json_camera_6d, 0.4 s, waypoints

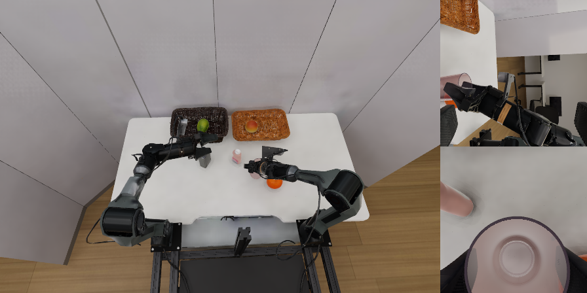R 179 94 1062, -7 4 100, 99 10 6, 67. L -34 -9 879, 91 -17 37, 26 -47 -85, 98. Camera 1078, -3 -50 -87
{"right": {"position": [0.179, 0.094, 1.062], "rotation": [0.095, -0.994, 0.045, 0.993, 0.097, 0.061], "gripper": 0.067}, "left": {"position": [-0.034, -0.009, 0.879], "rotation": [-0.316, -0.868, 0.382, 0.257, -0.466, -0.847], "gripper": 0.098}}

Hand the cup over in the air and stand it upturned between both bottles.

{"right": {"position": [0.158, 0.060, 1.024], "rotation": [0.439, -0.843, 0.312, 0.849, 0.502, 0.161], "gripper": 0.026}, "left": {"position": [-0.032, -0.006, 0.875], "rotation": [-0.299, -0.872, 0.389, 0.249, -0.464, -0.850], "gripper": 0.100}}
